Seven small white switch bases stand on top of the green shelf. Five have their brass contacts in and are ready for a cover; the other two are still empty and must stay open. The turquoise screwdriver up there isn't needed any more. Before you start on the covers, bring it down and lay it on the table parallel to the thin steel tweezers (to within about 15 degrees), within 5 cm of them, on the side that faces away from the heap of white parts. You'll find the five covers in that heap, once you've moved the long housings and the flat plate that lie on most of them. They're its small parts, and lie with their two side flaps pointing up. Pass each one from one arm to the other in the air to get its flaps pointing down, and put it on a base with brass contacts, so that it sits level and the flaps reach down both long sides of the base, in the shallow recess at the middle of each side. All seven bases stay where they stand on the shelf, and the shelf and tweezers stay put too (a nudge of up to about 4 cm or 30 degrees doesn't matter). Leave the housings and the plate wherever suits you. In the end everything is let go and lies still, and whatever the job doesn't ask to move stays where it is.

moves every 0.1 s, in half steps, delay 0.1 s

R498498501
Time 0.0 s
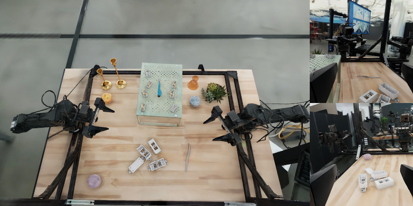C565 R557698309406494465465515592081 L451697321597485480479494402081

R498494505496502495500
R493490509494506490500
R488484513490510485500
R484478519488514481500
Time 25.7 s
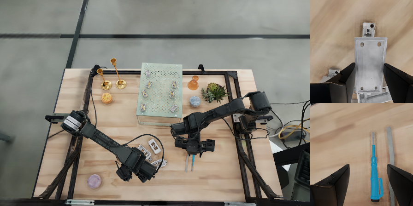C565 R549740288512579440406529520048 L475741280496600502431495572034

hold
hold
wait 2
L492500497
L474508489500496500490
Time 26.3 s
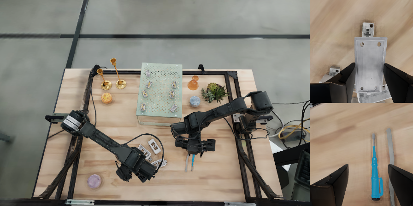C565 R549739288512579440406529520049 L474740280496600502431495572034

L449518482500494500490
L426524478500492500490
L410530480500490500490
L402534486500488500490
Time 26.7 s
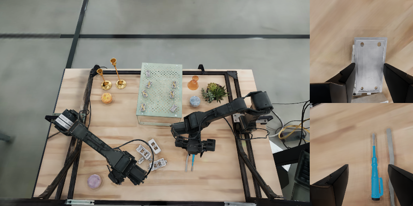C565 R549739288511579440406529520049 L463744277496600502428495569034

L402534492500490500490
L412532501500490500490
L431526504500492500490
L457516505
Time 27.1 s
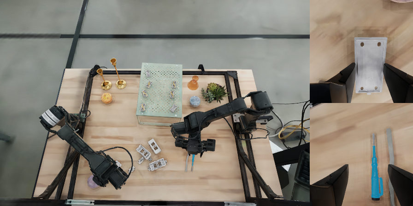C565 R549739288511579440406529520049 L445750276496600503423496564034

L482506503
L496502502
hold
hold
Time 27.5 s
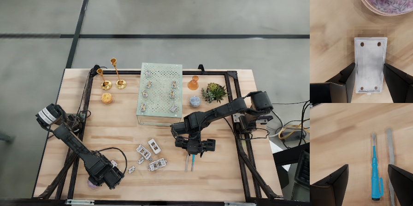C565 R549739288511579440406528520049 L441751277497600503422496563034

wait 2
R496500500
R485502500506506498500
R471504499511510495500
R456506498517516495500
R446506496521522494500
R438508495526528494500
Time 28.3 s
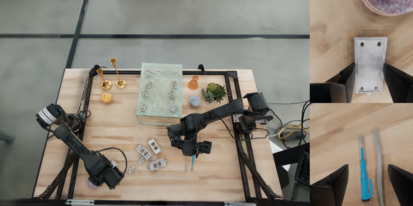C565 R542740287509584446409529530049 L441751276497600502422496563034

R430508492526534496500
R422506489527538498500
R419506487526540500500
R418502484525542503500
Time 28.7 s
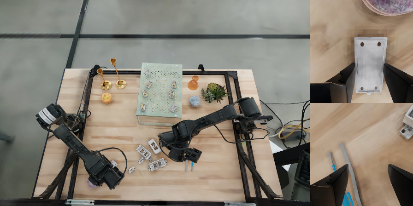C565 R527742285500592461420523555049 L441751276497600502422496563034

R419502481522544506500
R422498478519544510500
R430498477515544511500
R437496478511540511500
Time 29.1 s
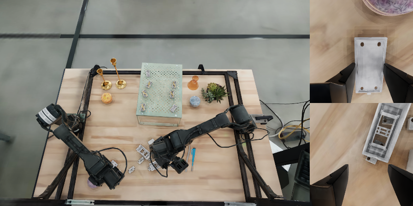C565 R511743281486596478440510579049 L441751276497600502422496563034

R447496481508536510500
R456494483506530510500
R469496487506522509500
R482498492502512506500
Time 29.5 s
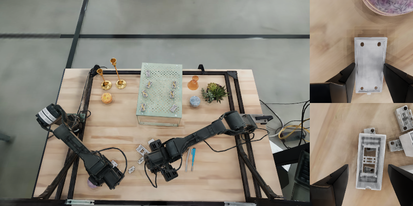C565 R501742278475596488459501591049 L441751276497600502422496563034

R491498495
hold
hold
hold
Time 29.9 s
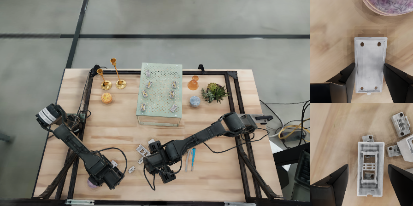C565 R499742277473596489462500593049 L441751276497600502422496563034

hold
R501502502
R501502502500502500500
R504506505
R506508509501504497500
R505514507
R502518504
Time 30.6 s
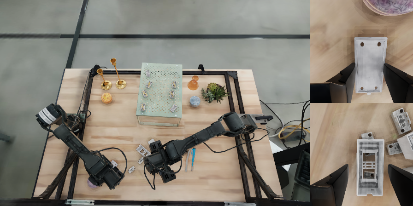C565 R500743278473596490464500593049 L441751276497600502422496563034

R501522502
R501520502
R501516502 L498508501
R501510502 L498516501
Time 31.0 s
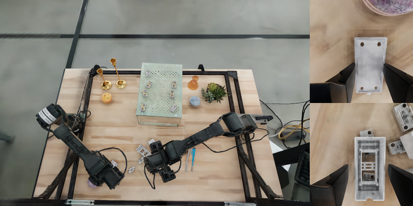C565 R500747278474596490464500593049 L441751276497600502422496563034

R501504502 L499518503498498501490
L501514502
R501502502500500500460 L500506500
R501502502500500500460
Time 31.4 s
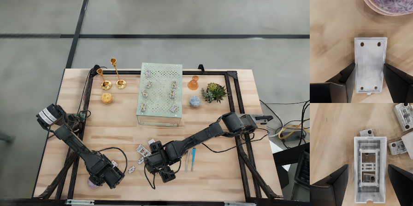C565 R500747278474596490464500593044 L441753276497600501422497562034

R501500502500500500462 L497504503503500501515
R502502499500500500465 L499504503502500499515
R500500500500500500465 L499502503500500500514
R500500500500500500465 L499500503
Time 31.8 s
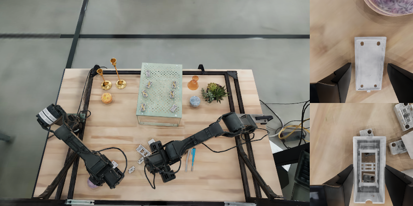C565 R500747278473596490464500593035 L441753276497600501422497562046

R500478500 L499480503
R500458500 L501460502
R500444500 L500446500
R498444501 L499446498
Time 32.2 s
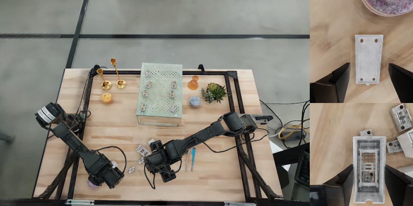C565 R500743278474596490464500593035 L441749276497600501422497562048

R500466500 L500466500
R500490500 L500488500
hold
hold
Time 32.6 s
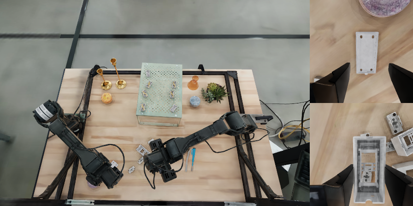C565 R500737278474596490464500593035 L441743276497600501422497562048

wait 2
R505498496
R519502484500496500490
R542506466500488500490
R562506451500482500490
R583510443500480500490
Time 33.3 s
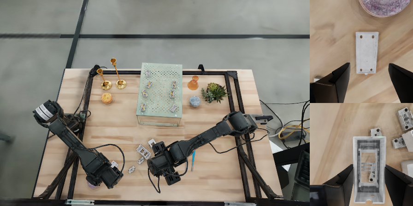C565 R505738274474596489460500592035 L441743276497600501422497562048

R597512441500478500490
R609518445500474500490
R619522452500472500490
R623524463500472500490
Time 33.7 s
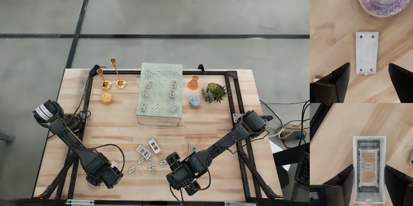C565 R526740262476596485445500583035 L441743276497600501422497562048

R622524472498474501490
R615526486500474500490
R603524493500478500490
R584522500500482500490
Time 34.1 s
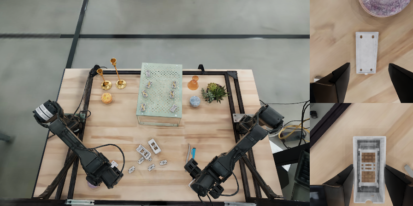C565 R550745257479596480431500572035 L441743276497600501422497562048

R564516502498486501490
R538510504500492500490
R513502501
hold
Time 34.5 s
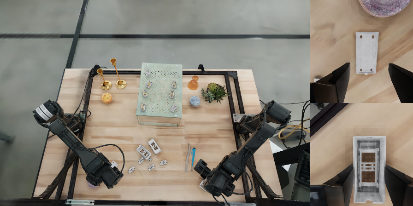C565 R561747258481596478425500566035 L441743276497600501422497562048

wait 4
L504500500500496500500
L516498502500486500500
L532494504500470500500
L549494508500454500500
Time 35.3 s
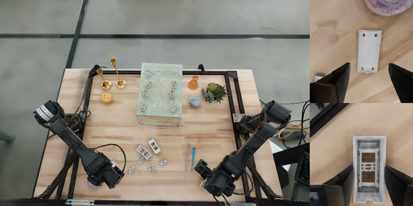C565 R561747258481596478425500566035 L443743276497600501418497557048

L561494512500442500500
L568494518500434500500
L575492526500426500500
L579494530503422501500
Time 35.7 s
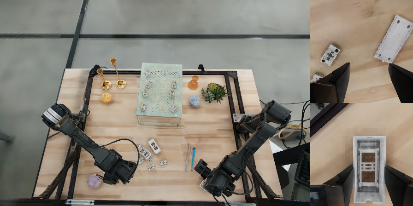C565 R561747258481596478425500566035 L455742279497600500402497520048

L582496536501420502500
L577498542500422500500
L575498545500424500500
L567500544500428500500
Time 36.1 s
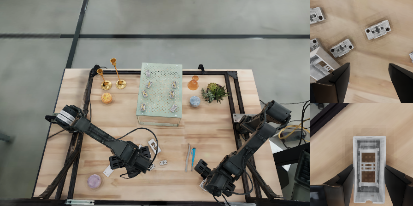C565 R561747258481596478425500566035 L470742286498600500406498465048

L559500543500436500500
L546500540500448500500
L534500531500462500500
L520500518500478500500
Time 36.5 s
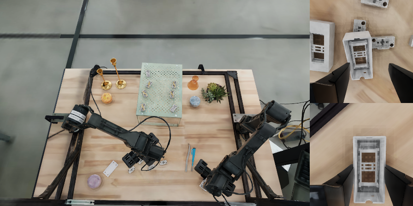C565 R561747258481596478425500566035 L481742294498600500429498430048

L507498508500490500500
hold
hold
hold
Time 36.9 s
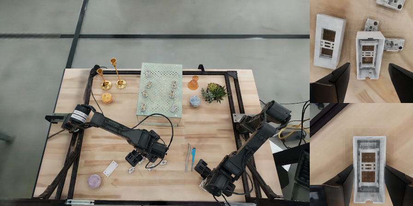C565 R561747258481596478425500566035 L482742296498600500433498425048

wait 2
L500506500
L502512499
L499522498
L497528499
L497530499
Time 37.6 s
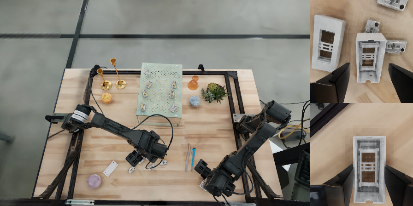C565 R561747258481596478425500566035 L483745296498600500433498425048

L498526501
R500508500 L500518500
R501516502 L499512498
R502516504 L500506500
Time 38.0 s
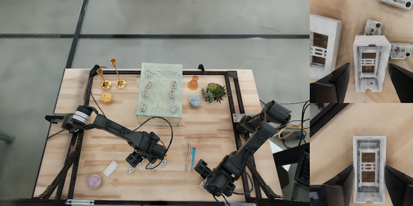C565 R561748258481596478425500566035 L482749296498600500433498426048

R501514502 L499504503
R500508500 L501500502502500499460
L498500501502500499460
R500500500498498501514 L498500501500500500463
